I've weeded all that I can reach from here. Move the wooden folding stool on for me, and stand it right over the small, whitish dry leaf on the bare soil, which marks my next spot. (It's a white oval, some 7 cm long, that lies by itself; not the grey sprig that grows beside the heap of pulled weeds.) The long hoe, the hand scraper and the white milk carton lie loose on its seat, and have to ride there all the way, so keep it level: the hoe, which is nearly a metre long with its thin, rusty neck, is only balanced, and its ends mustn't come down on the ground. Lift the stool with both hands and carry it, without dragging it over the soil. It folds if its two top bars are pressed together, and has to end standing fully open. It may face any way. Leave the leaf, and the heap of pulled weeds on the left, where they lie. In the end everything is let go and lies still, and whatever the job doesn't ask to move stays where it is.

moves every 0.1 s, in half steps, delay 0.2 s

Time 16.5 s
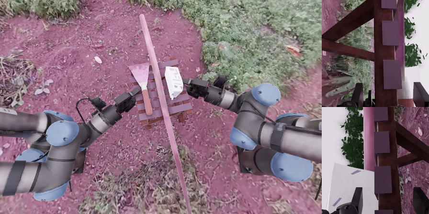C574 R521635315408501540501600499053 L477635304573500568500400500054

R500500500500500500460 L500500500500498500460
R500502500499500498464 L500500500500500500463
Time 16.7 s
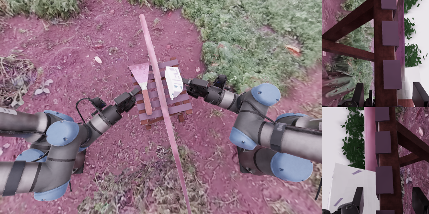C574 R521635315408500540500600500036 L477635304572500569500400500037

R500500500500500500473 L500500500500500500474
R502500499500500500473 L500500500500500500474
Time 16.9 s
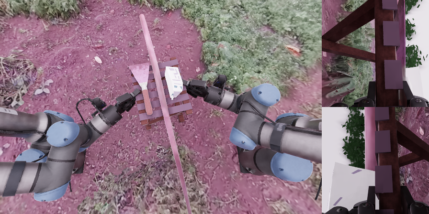C574 R521635315408500540500600500027 L477635305572500569501400500027

R502500499500500500473 L500500500500500500474
hold
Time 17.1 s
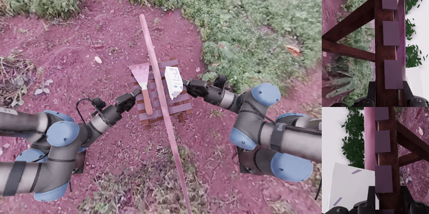C574 R521635315408500540500600500027 L477635305573500569501400500027

hold
hold
